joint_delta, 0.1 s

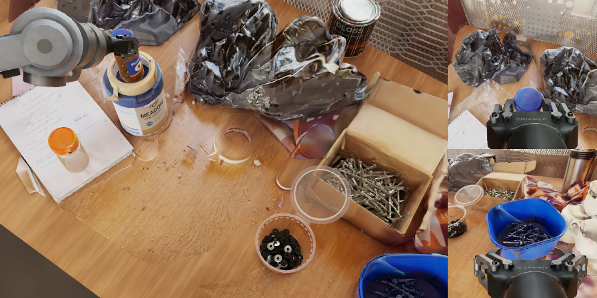R joints -121 74 72 135 20 -33 -37, 292 -353 138, 77 19 -60, 24 -97 0, 102. L joints 121 5 -79 -118 -131 21 -61, 525 425 265, 64 23 -73, 34 -94 0, 50. Camera 122 -78 953, 39 26 -88, 55 -84 0

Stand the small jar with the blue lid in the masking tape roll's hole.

L502502501501501500502458
